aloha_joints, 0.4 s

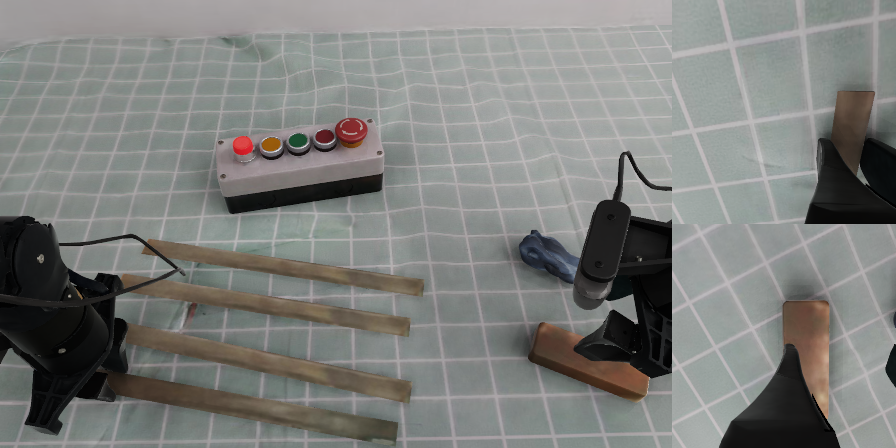R joints 5 82 -42 23 44 -71, 257 -196 61, 16 31 -94, 87 -48 -1, 61. L joints -6 90 -40 0 42 -82, 235 265 12, -1 1 -100, 98 -20 -1, 21. Camera 30 31 517, 60 2 -80, -2 -100 -3
[-0.098, 1.578, -0.692, -0.008, 0.734, -1.425, 0.21, 0.082, 1.435, -0.736, 0.406, 0.761, -1.240, 0.61]

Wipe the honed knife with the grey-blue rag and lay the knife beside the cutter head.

[-0.089, 1.581, -0.670, -0.018, 0.715, -1.409, 0.00, 0.082, 1.539, -0.903, 0.353, 0.787, -1.079, 0.62]
